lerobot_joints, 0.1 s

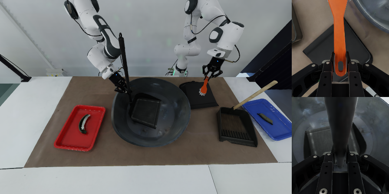R joints 55 -14 -28 -141 63 162 -87, 509 -124 211, 40 65 -65, 86 -52 0, 21. L joints -8 -39 11 -146 -4 124 39, 416 445 248, 26 -13 -96, -54 -84 -3, 24. Camera 977 -40 803, -58 4 -81, 3 100 3
{"right_j1.pos": 55.4, "right_j2.pos": -14.5, "right_j3.pos": -28.3, "right_j4.pos": -140.8, "right_j5.pos": 63.4, "right_j6.pos": 161.7, "right_j7.pos": -87.4, "right_grip.pos": 24, "left_j1.pos": -7.6, "left_j2.pos": -38.8, "left_j3.pos": 11.0, "left_j4.pos": -146.1, "left_j5.pos": -3.5, "left_j6.pos": 123.5, "left_j7.pos": 39.5, "left_grip.pos": 27}

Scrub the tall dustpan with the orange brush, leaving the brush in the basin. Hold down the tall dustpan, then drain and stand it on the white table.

{"right_j1.pos": 55.4, "right_j2.pos": -14.1, "right_j3.pos": -28.4, "right_j4.pos": -140.7, "right_j5.pos": 63.3, "right_j6.pos": 161.6, "right_j7.pos": -87.3, "right_grip.pos": 0, "left_j1.pos": -10.8, "left_j2.pos": -35.2, "left_j3.pos": 9.4, "left_j4.pos": -141.8, "left_j5.pos": -4.9, "left_j6.pos": 120.5, "left_j7.pos": 40.4, "left_grip.pos": 0}
